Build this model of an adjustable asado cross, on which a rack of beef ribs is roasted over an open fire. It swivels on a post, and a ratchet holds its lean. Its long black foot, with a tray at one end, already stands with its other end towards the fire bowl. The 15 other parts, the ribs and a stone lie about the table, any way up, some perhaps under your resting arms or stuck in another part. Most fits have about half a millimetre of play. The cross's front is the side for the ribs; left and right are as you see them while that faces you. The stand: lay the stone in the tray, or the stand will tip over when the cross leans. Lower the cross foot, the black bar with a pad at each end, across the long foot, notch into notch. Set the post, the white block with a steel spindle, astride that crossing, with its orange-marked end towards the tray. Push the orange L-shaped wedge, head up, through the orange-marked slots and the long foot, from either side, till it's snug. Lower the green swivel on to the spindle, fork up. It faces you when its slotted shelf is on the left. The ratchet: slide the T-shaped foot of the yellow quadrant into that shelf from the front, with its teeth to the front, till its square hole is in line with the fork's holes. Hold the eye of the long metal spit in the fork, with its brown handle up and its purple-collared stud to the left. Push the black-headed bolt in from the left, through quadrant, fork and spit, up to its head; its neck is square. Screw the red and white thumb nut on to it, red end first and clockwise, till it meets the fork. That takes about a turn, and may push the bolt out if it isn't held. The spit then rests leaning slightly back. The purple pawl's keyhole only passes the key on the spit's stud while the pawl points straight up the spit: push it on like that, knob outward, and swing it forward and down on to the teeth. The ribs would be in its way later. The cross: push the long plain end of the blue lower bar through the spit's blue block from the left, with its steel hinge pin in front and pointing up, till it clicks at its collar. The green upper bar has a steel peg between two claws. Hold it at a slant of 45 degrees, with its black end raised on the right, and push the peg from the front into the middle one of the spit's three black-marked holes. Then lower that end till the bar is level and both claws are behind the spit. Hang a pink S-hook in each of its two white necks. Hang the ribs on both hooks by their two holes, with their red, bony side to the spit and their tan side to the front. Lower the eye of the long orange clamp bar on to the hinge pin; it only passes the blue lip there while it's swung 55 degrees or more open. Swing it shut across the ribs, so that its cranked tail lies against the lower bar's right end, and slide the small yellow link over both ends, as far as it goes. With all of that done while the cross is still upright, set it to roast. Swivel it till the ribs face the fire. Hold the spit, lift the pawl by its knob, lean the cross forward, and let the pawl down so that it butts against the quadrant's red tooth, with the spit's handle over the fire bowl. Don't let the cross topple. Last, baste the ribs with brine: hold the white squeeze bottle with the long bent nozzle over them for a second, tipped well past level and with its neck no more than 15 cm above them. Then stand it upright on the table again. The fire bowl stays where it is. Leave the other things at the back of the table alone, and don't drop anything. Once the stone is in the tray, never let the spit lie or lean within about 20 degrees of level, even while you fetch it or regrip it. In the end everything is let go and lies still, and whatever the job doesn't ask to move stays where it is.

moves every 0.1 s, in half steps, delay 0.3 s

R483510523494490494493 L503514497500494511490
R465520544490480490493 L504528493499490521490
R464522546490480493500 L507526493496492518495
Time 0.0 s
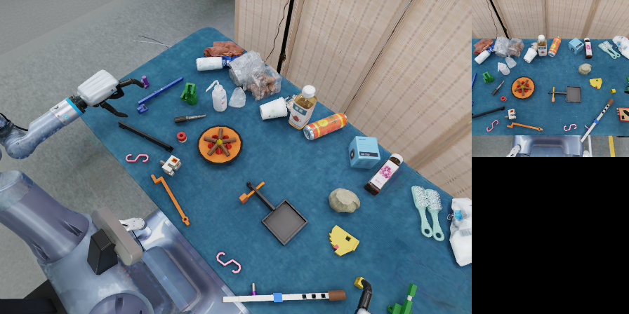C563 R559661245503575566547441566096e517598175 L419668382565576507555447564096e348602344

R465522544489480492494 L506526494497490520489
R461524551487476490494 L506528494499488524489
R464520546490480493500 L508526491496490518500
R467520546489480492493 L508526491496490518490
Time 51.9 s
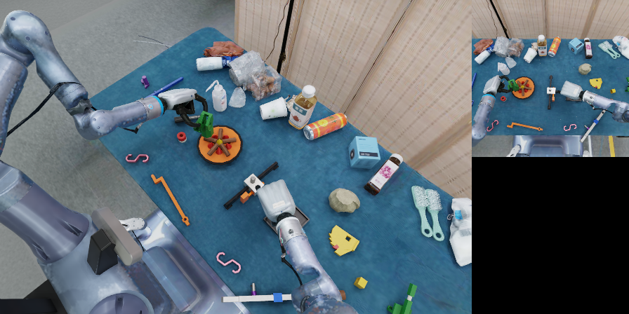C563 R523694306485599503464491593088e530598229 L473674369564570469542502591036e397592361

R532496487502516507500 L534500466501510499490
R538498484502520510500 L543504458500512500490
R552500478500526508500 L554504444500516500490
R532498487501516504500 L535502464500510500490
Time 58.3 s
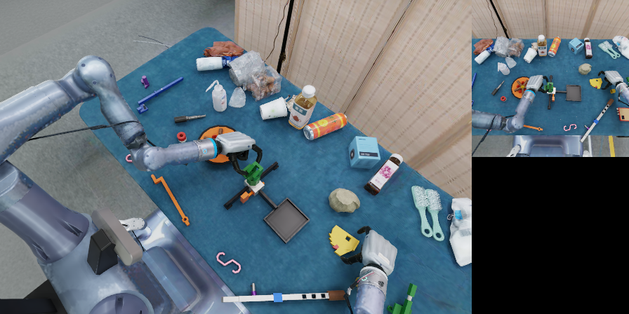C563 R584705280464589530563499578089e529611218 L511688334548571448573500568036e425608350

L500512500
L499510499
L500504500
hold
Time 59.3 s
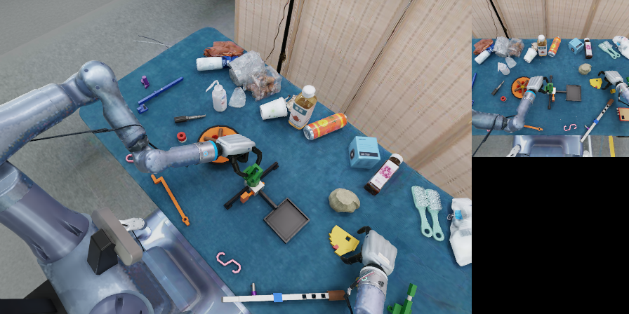C563 R584706280464589529563499578089e529611218 L511691334548571448573500568036e425610349

R494514500
R496514501
R496516501
R497512500
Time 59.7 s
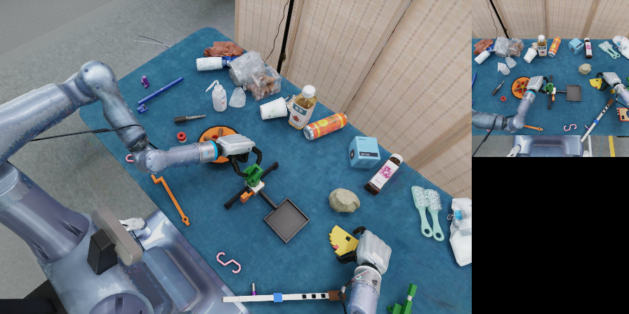C563 R581709281464589529563500578089e529613218 L511691334548571448573500568036e425610349

R503504500500500500481
R507500501500500500480
R504500501500500500460
R499500501500500500460
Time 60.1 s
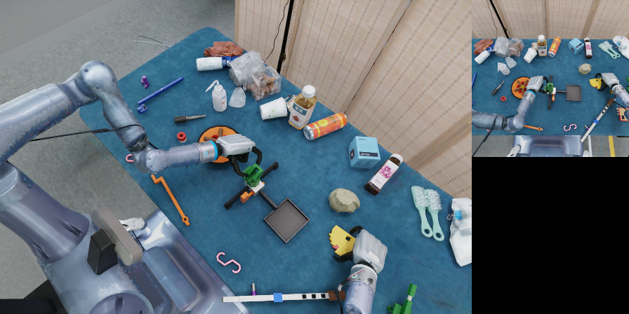C563 R581711282464588530563500578088e528615219 L511691334548571448573500568036e425610349

R500500500500500500460
R501500499500500500460
R501500499499500499460
hold
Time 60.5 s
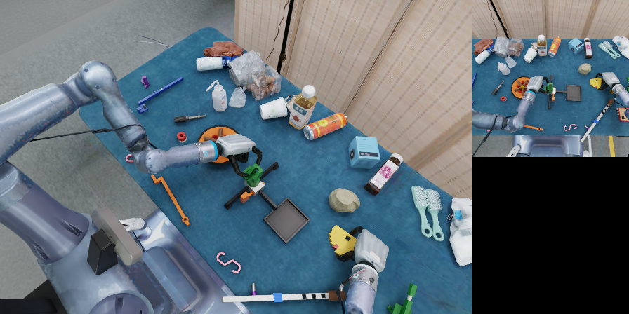C563 R581711282464588530563500578072e528616220 L511691334548571448573500568036e425610349

hold
hold
hold
R499470499500500503490 L499502499500500500514
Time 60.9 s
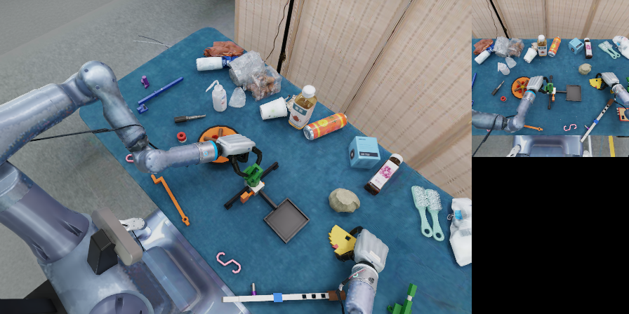C563 R581711282464588530563500578072e528615219 L511691334548571448573500568036e425610349

R493442499502502507490 L499502499500500500514
R503446503 L499502499500500500512
R484464504509506514490 L496498499500500500523
R458474503512508528490 L493492499501500499523
R448476502513508532490 L479472510501502499518
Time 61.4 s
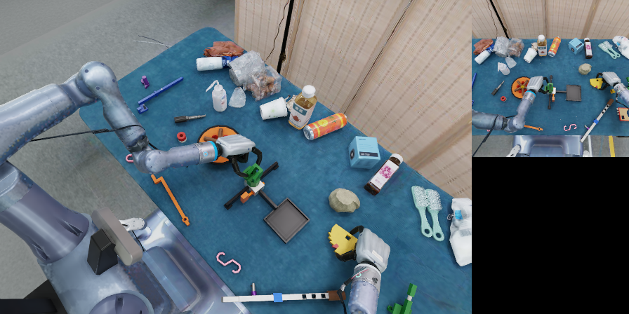C563 R580705282461587530563502577072e530608218 L511691334548571448573500568038e425610349

R452478503513510532490 L466452523503502497509
R449484503513510532490 L466452512506506494525
R451484502513508532490 L467464488507510490524
R451484502515508534490 L467470468506514489523
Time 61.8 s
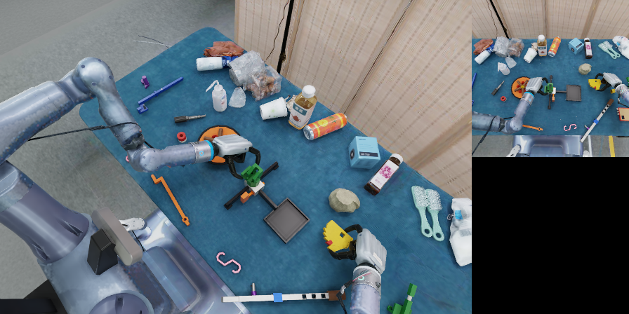C563 R572699283447575540568509573072e531602216 L508688334548570447574501567059e423609351

R449484501513508532490 L466470466507516487514
R451486502512508531490 L466466458508520483508
R453484502512508531490 L464466451511522480500
R469488500509506520490 L474474464507516484500
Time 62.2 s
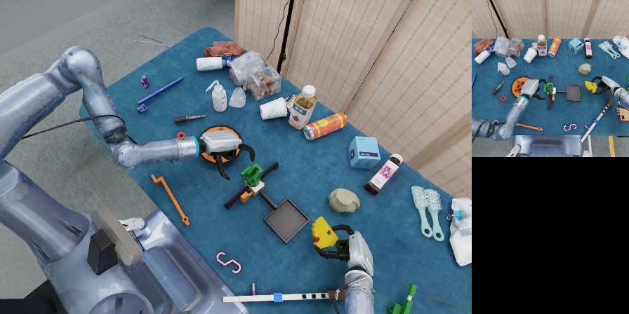C563 R562696284434556551570519569072e531600214 L501681330547569446579494561086e416606355

R466490500509506523490 L478478459507518484500
R456484505512510531490 L480476449510524479500
R445486502515508534490 L479476438510528476500
R445484502515508534490 L482480441511526474500
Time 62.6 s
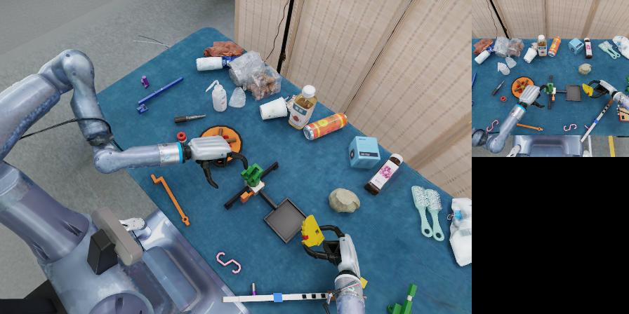C563 R553694284428538558569528567072e531600213 L494676322548567443585481549088e410609356

R446486501515510534490 L484480442511526474500
R445484505515510534490 L485480441510526476500
R445484505515510537490 L495492442507522479500
R445482505515510537490 L505504441505518483500
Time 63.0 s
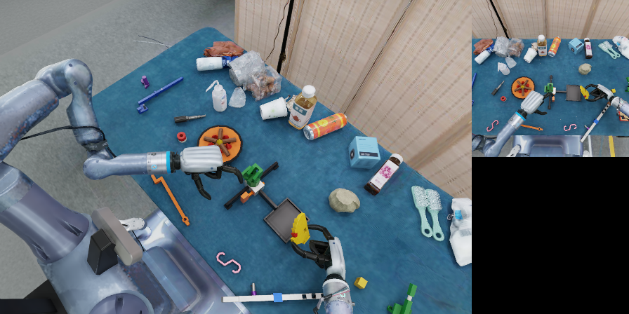C563 R543691285426515566566538565072e531601211 L490672310547564439588464531088e407615355

R445486502515510534490 L505504463504510490500
R445484502515510534490 L501498487501504496500
R446482503515510537490 L501496501
R446482506515510537490 L500496500
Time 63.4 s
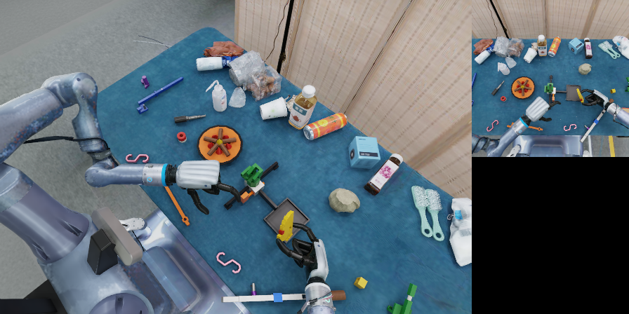C563 R533687285431490571560547565072e531604209 L490672299546561436586452517089e408621353

R445484505516510535490 L501494499
R445482505516512535490 L501494499
R446480503516512535490 L501496501
R448480505515512537490
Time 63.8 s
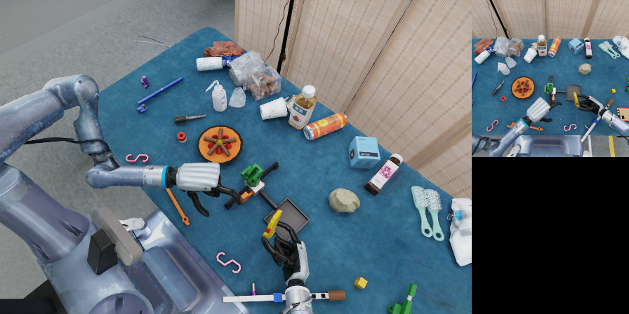C563 R522684286442467574551555566072e529610207 L490672299546561436586452516089e408622352

R448482505515512537490
R448482505515512537490
R451482505516512535490
R451480505516512535490
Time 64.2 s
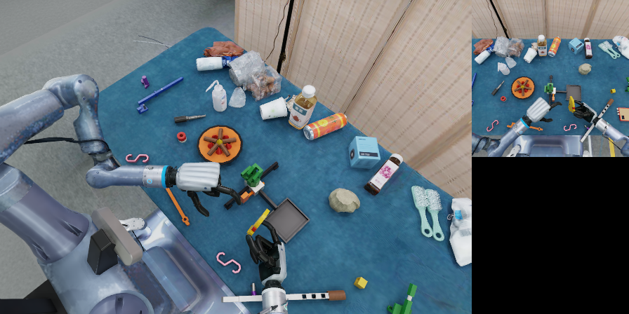C563 R511681287458447574542561568072e527617204 L490672299546561436586451516089e408621352

R451480505515510534490
R458484503512508528490
R467488502509508523490
R482492502506506514490
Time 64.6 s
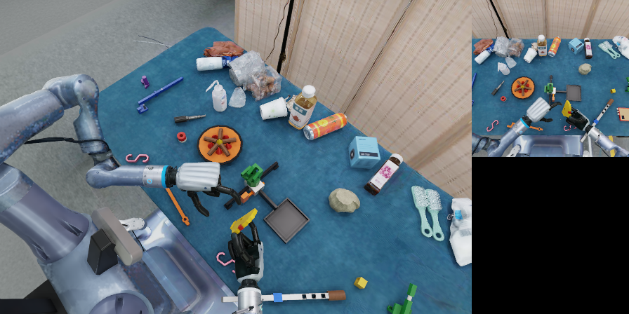C563 R501678288479432570532563571072e522625201 L490672299546561436586451516089e408621352

R487492502506504511490
R487492502506504511490
R484494502506504511490
R486494500504504510490
